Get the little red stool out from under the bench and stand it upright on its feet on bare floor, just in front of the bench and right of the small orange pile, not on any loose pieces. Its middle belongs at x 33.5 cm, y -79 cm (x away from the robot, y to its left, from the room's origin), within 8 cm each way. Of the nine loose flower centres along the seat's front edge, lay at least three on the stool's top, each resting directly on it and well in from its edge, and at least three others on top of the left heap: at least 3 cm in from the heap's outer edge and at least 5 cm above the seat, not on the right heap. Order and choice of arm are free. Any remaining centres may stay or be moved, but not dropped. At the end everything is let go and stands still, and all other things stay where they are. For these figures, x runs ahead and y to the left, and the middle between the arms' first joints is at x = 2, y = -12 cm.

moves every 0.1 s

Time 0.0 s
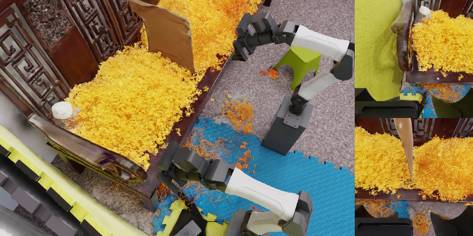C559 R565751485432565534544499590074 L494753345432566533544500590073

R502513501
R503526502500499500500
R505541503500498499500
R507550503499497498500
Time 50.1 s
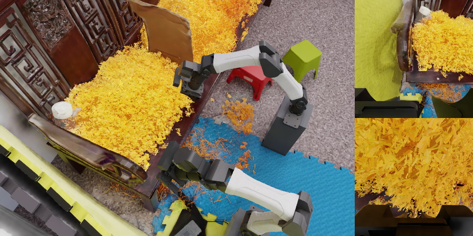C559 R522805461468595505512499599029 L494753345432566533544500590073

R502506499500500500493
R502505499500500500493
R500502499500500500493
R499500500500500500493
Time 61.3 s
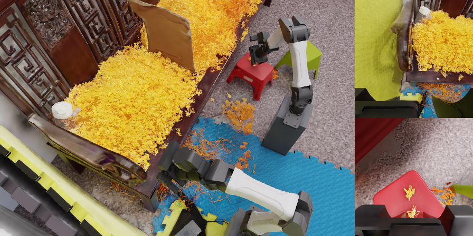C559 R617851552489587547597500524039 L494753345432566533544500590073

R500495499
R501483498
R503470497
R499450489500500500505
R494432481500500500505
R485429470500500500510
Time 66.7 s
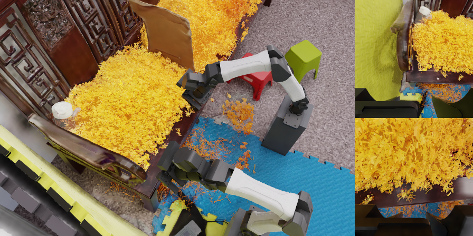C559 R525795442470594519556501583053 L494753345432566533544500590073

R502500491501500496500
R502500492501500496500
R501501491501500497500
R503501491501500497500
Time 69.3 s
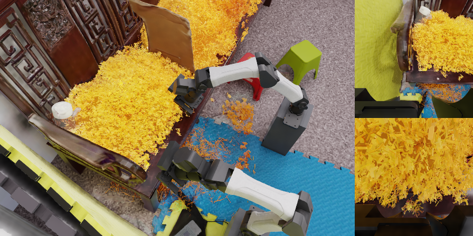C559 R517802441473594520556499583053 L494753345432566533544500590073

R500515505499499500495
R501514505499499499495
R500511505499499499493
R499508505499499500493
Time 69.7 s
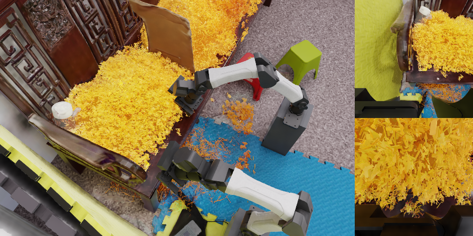C559 R517805442474594520556498583042 L494753345432566533544500590073

R499507504499499500493
R499506504499499500493
R500506504499499500493
R501506504499500500493
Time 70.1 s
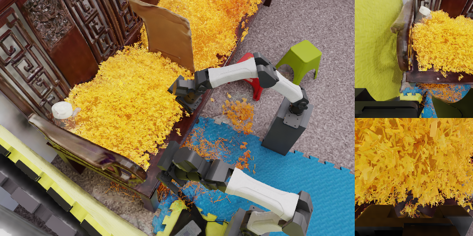C559 R517805442473594520556499583028 L494753345432566533544500590073

R501505502499500499493
R501502500499500500493
R499499499500499500493
R499499499500500501493
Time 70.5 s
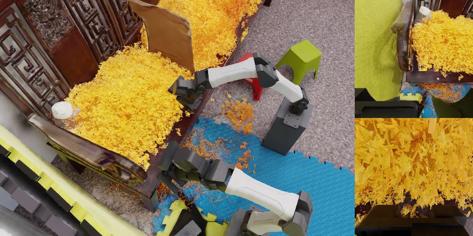C559 R517807443474595519555499583016 L494753345432566533544500590073

R500499499500500500493
R500499499500500500494
R500499499500500500495
R500499499500500500495
R500492499500500500507
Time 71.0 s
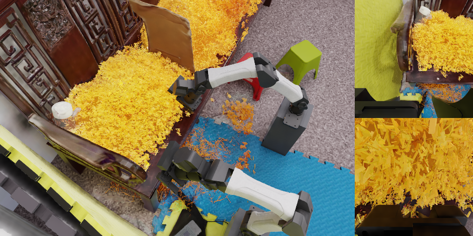C559 R517807443473595519555499583016 L494753345432566533544500590073

R500485499
R500472499
R499460499
R500467499
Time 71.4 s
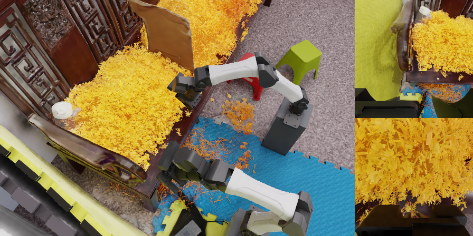C559 R516800443472594519555500583016 L494753345432566533544500590073

R503480499
R508493499
R508496500
R504495499
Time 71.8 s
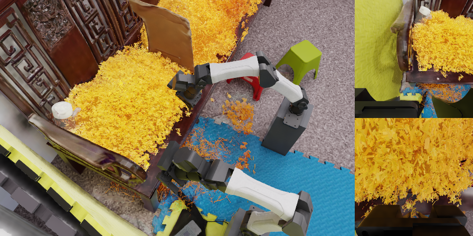C559 R517798443473595519555499583016 L494753345432566533544500590073

R503495499
R501495499
R499495499
R498495499
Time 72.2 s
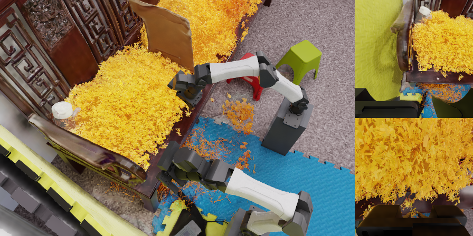C559 R518797443475595519555498583016 L494753345432566533544500590073

R498496500
R499498500
hold
hold
R499498500
R499498500
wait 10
R510498507501501502500
R520498515501501502500
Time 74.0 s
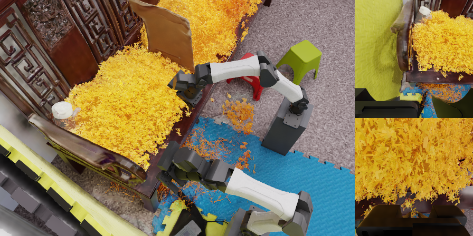C559 R519797443474595519555499583016 L494753345432566533544500590073

R531497522502502503500
R532495530503503505500
R529496533503503507500
R517498525503502506500
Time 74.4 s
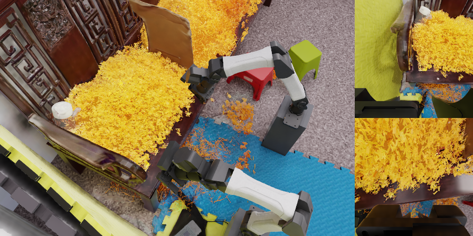C559 R532795450473594520558499581016 L494753345432566533544500590073

R516500524504501506500
R520502524504501505500
R533504528504501503500
R525502524504501502500
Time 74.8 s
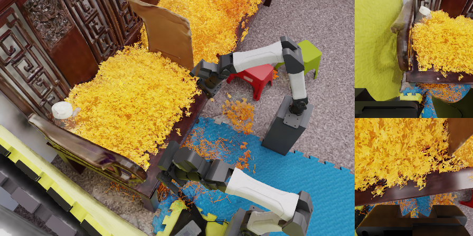C559 R540795457470593523559499580016 L494753345432566533544500590073

R522501526504502504500
R523503526504501505500
R534506529504502503500
R537506532504502503500
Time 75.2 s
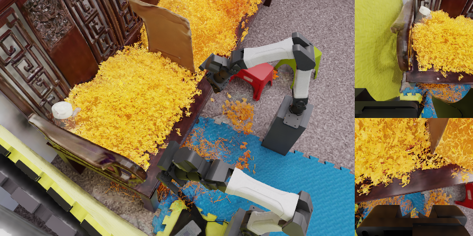C559 R549794465467591526562500579016 L494753345432566533544500590073

R534506532504501504500
R527507526504500503500
R527509525503500503500
R528511525503500503500
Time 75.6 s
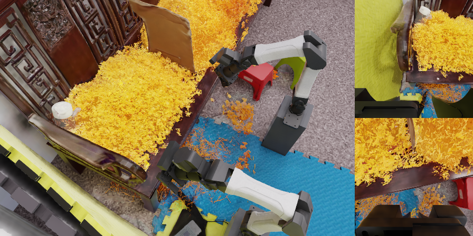C559 R558794474464588530564500577016 L494753345432566533544500590073

R524511519
R525511521501503501500
R524512523501505501500
R531516527500507500500
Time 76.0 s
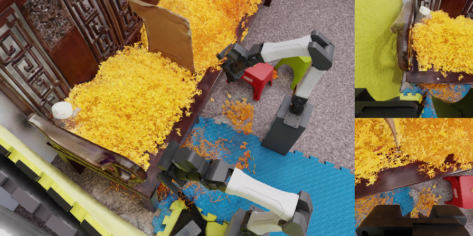C559 R566796481464587534568500573016 L494753345432566533544500590073

R535518528500508499500
R533518526500508499500
R530518524500507499500
R528518523500507499500
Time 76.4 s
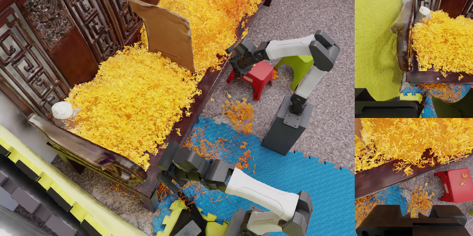C559 R576800491469587538576499565016 L494753345432566533544500590073

R528519523499507500500
R528521523499507500500
R528522523499507499500
R527522523500507499500
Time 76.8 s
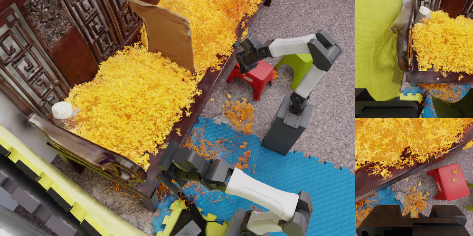C559 R584803500472587542583500556016 L494753345432566533544500590073

R527524522499506499500
R528527522498507498500
R530529521498507498500
R529529520498507498500
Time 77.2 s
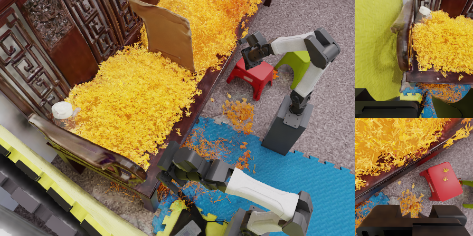C559 R592807509476586545588500547016 L494753345432566533544500590073

R529528520498506498500
R529528521498507498500
R530528522498507499500
R531528523498508499500
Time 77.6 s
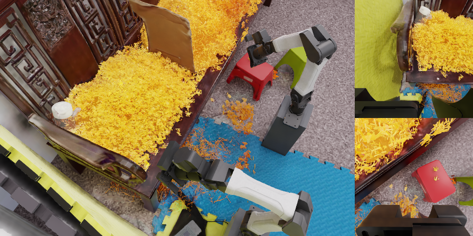C559 R601813518482587547592499538016 L494753345432566533544500590073

R531527524498508499500
R530527525498508499500
R528525528499508500500
R518517523500505501500
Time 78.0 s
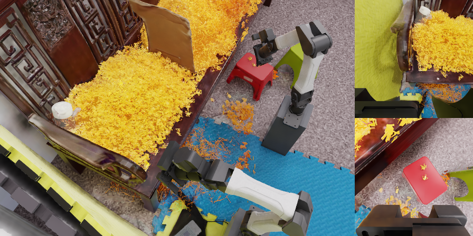C559 R612820526488588546596499527016 L494753345432566533544500590073

R517519523501505501500
R517524523501505500500
R520530524500506500500
R520537521499504500500
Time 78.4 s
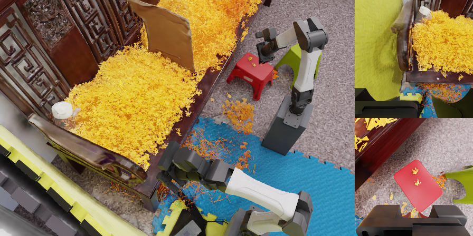C559 R617826533491587548598499521016 L494753345432566533544500590073

R516540519
R513541519
R508532514
R506528511
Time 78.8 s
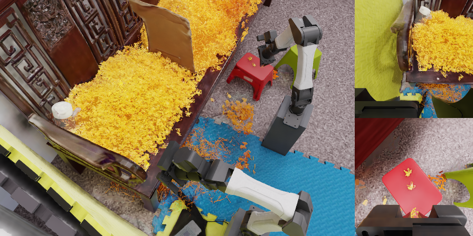C559 R621837538492588546598499519016 L494753345432566533544500590073

R504526510
R504527509
R505527505
R506523502
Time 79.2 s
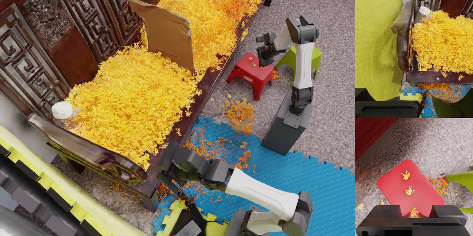C559 R622842541491587548598500520016 L494753345432566533544500590073

R504520501
R503519500
R502519498
R502519496
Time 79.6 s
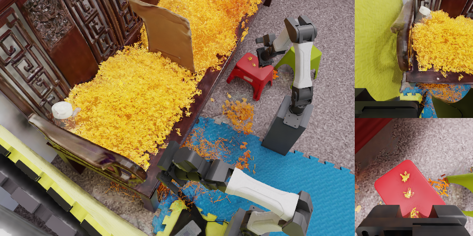C559 R622845542490587549598500520016 L494753345432566533544500590073

R502519495
R502519495
R502516496
R502513495
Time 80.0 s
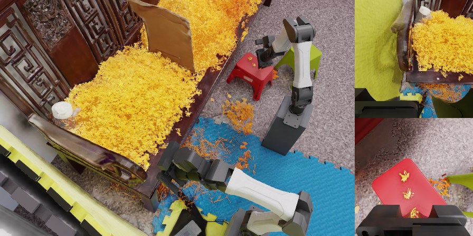C559 R622848543490587549598500520016 L494753345432566533544500590073

R502511495
R502510495
R502511494
R502511494
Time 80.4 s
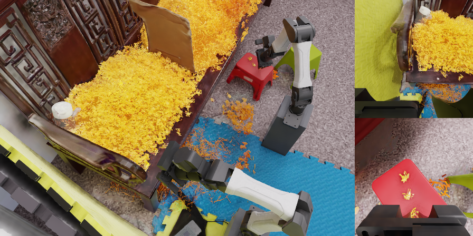C559 R622848543490587549598500520016 L494753345432566533544500590073

R502510493
R502506495
R502502498
R502501499
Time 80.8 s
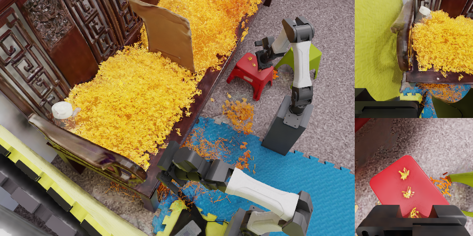C559 R622850542490587547598500521016 L494753345432566533544500590073

R501501499
R501501498
R500501498
R500501498
R500501497
R500501498
R500501498
R500501498
R500501498
R500501498
R500501498
R500501498
R500501498
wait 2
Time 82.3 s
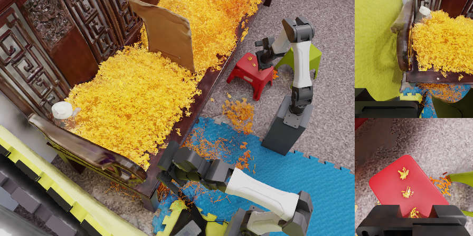C559 R622850541490588547598500520016 L494753345432566533544500590073

hold
hold
R500499500500500500525 L500506506499500498500
R500499500500500500525 L499511513498501497500
R500498500500500500516 L499521524497501493500
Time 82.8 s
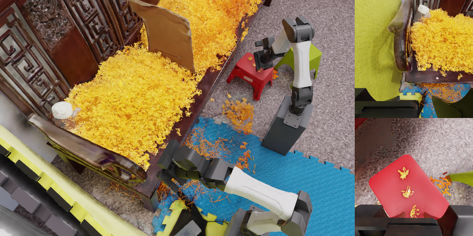C559 R622851541490588547598500520042 L495755348434568533545500589073

R500498500 L497528530496501491500
R500498500 L496523526496500493500
R500496500 L495519527497499494493
R500495501 L493517528497498495493
